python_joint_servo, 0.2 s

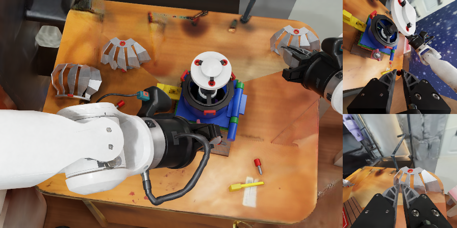R joints -46 -59 10 -34 86 -8 24, 593 -232 55, 77 43 -47, 31 -90 -32, 6. L joints 11 -49 28 -111 -144 -4 16, 355 -56 188, 27 -69 -67, -4 -70 71, 11. Camera 95 19 924, 39 -1 -92, -2 -100 0
right.servo_j([-0.808, -1.030, 0.181, -0.587, 1.506, -0.143, 0.413])
right.gripper.move(0.006)
left.servo_j([0.189, -0.853, 0.481, -1.934, -2.518, -0.074, 0.279])
left.gripper.move(0.011)

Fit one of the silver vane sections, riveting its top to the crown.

right.servo_j([-0.807, -1.024, 0.177, -0.602, 1.501, -0.142, 0.398])
right.gripper.move(0.000)
left.gripper.move(0.000)
